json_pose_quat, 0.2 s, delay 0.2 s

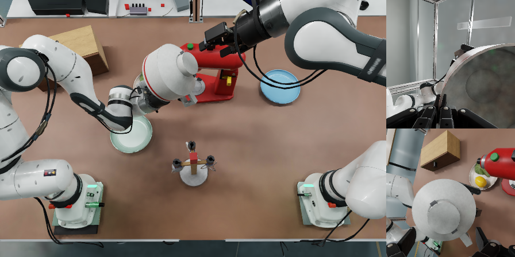R 329 -24 527, 8 70 -71, 28 -70 -66, 88. L 327 52 349, -5 -74 67, 4 67 74, 4. Camera -106 22 1058, 36 1 -93, 0 -100 -1
{"right": {"position": [0.329, -0.024, 0.527], "rotation": [0.370, -0.918, -0.114, -0.091], "gripper": 0.088}, "left": {"position": [0.327, 0.052, 0.349], "rotation": [0.913, 0.407, -0.013, -0.030], "gripper": 0.004}}

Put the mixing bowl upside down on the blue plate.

{"right": {"position": [0.327, -0.003, 0.513], "rotation": [0.391, -0.908, -0.127, -0.084], "gripper": 0.089}, "left": {"rotation": [0.913, 0.407, -0.013, -0.031], "gripper": 0.000}}
